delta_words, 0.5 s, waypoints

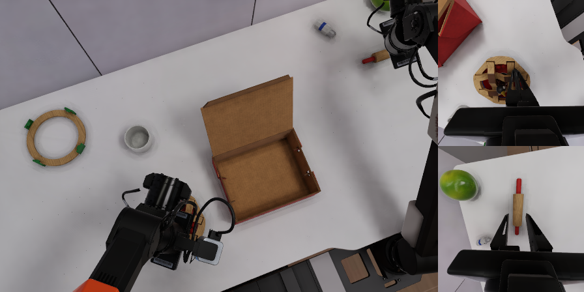R 414 790 450, 28 90 33, 32 23 -92, 34. L -71 792 5, 23 97 -6, -29 1 -96, 0. Camera 843, 0 97 26, 100 0 0

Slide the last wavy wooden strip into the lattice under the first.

R right 0 tipaway 0 open 1 L left 6 away 3 tipaway 0
